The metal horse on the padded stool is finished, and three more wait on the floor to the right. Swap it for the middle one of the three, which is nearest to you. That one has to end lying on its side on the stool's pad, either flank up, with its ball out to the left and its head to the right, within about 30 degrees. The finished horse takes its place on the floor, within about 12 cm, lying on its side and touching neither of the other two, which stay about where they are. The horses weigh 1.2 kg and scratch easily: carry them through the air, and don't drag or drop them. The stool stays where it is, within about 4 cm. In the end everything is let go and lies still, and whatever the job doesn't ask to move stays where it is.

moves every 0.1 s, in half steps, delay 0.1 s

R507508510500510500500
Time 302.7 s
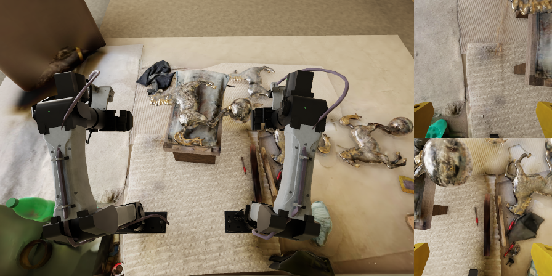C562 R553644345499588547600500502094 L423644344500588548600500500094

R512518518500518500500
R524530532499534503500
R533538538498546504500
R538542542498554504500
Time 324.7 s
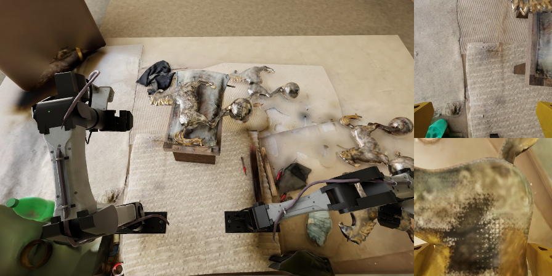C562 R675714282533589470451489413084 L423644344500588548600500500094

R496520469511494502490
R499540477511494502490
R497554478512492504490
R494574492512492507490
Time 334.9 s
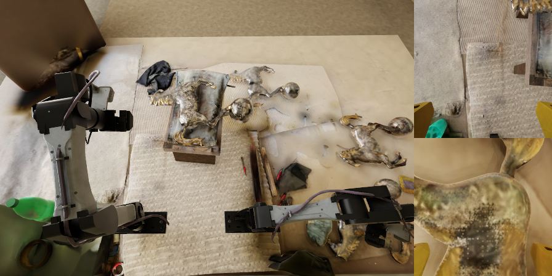C562 R679743270537589474452494413093 L423644344500588548600500500094

R489522498
R489522498
R487522499
R487522499
R487522499
R487522499
R487522499499500506500
R486522497499500506500
R486522497499500506500
R486522497499500506500
R486522497499500506500
R487522499499500506500
R487522499499500506500
R487522499499500506500
R479498505499500506500
R471472510499500506500
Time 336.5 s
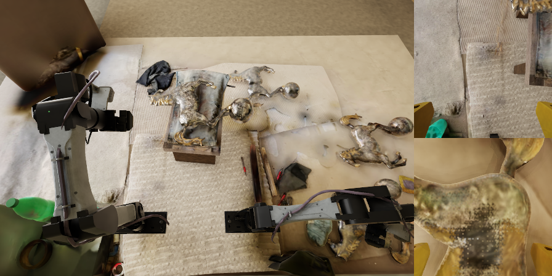C562 R679743270537589474452494413093 L423644344500588548600500500094

R459430518
R463378530
R469344550499496491500
R471340561498494489500
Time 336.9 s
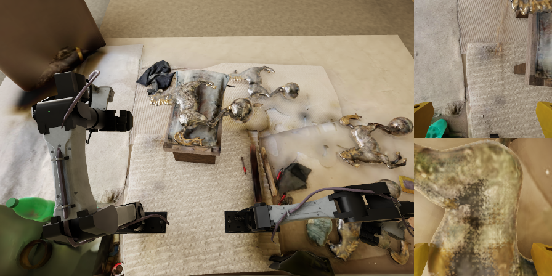C562 R671738273530592475453492412094 L423644344500588548600500500094

R471380571499490491500
R465422577498486494500
R461450575497484499500
R469464550497488499500
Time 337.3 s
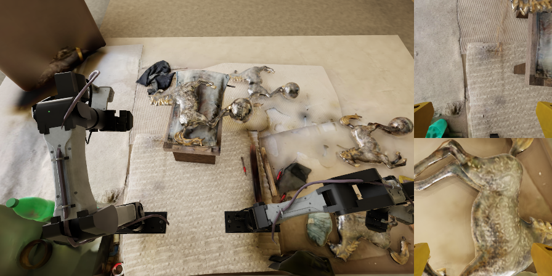C562 R667720284536591478458494409094 L423644344500588548600500500094

R472456551498488497500
R468448556499486496500
R464440571499482496500
R472448555499486496500
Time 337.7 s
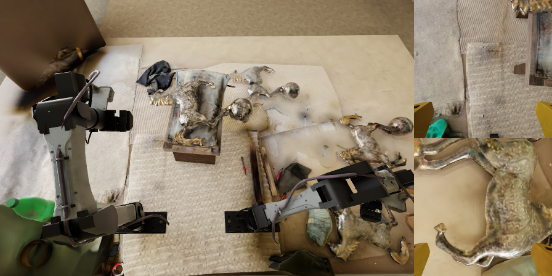C562 R662717293536591480466493406094 L423644344500588548600500500094

R468452553499486496500
R460454554499486498500
R450450565499482498500
R466452553499486496500
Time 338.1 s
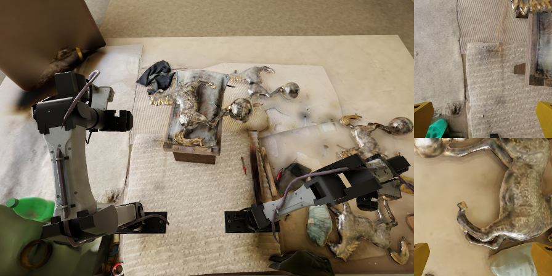C562 R657712303537591484474493404094 L423644344500588548600500500094

R463452549502486496500
R456454549501484497500
R445448562501480497500
R457456551501484497500
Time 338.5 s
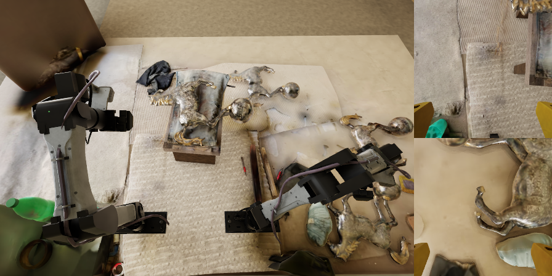C562 R651706311539591487483494402094 L423644344500588548600500500094

R457454547502484496500
R449456547502484499500
R439450556502480499500
R454456546503484498500
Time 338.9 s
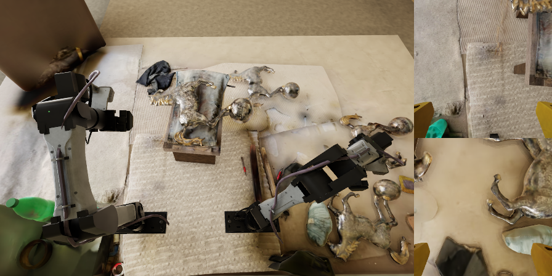C562 R645701320540591491492494401094 L423644344500588548600500500094

R453456544503484498500
R446458544503482501500
R436450556503478501500
R451456545503484498500
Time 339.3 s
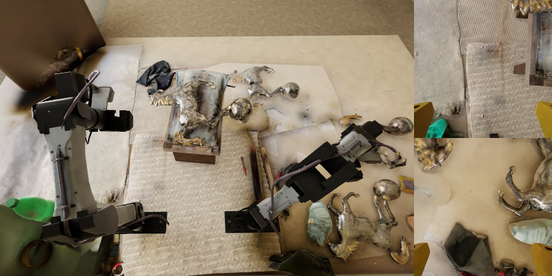C562 R637696327540591495502493400094 L423644344500588548600500500094

R453452544505484497500
R449448547506482498500
R439438556506478498500
R458442548508482494500
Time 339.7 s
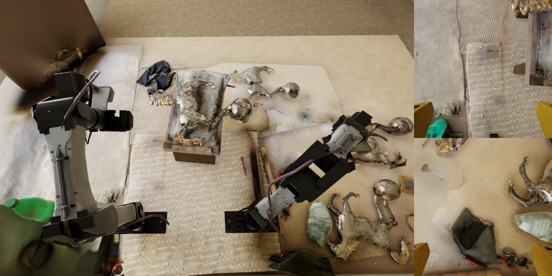C562 R629693334538592497512492401094 L423644344500588548600500500094

R462438550510482493500
R455434550508480494500
R441428559509476496500
R456436549511482495500
